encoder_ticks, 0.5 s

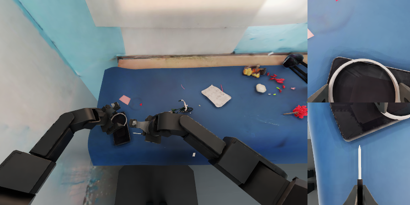R joints -14 12 51 -94 -20 34 65, 375 62 72, 5 48 -88, 100 -9 0, 6. L joints 4 -31 -18 83 18 -47 -37, 458 203 29, 29 -50 -82, -87 -50 0, 80. Torso joints 12. Base. Camera 217 23 624, 50 0 -87, 0 -100 0
1894,2188,2625,979,1820,2437,2784,6,2089,1697,1848,2989,2256,1509,1623,80,12,0,0,2048

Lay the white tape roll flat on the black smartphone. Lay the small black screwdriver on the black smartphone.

1894,2188,2625,979,1820,2437,2784,0,2089,1697,1848,2989,2256,1509,1623,100,12,0,0,2048
